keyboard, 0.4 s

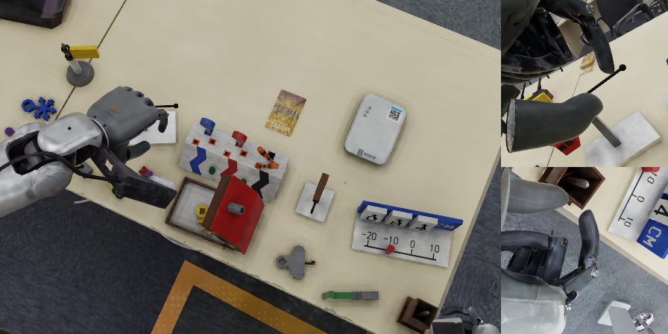R 309 1119 67, -63 65 43, 42 -18 89, 14, tips -39 153 33, -10 163 83, -19 121 31, -40 123 35, -59 115 34. L -162 1067 361, 8 99 11, -66 13 -74, 27, tips 44 -120 87, 40 -152 120, 16 -111 61, -1 -116 67, -23 -112 66. Camera 1228, 0 96 28, 100 0 0

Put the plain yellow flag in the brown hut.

L> a22 r19 w39 q10 j6 x3
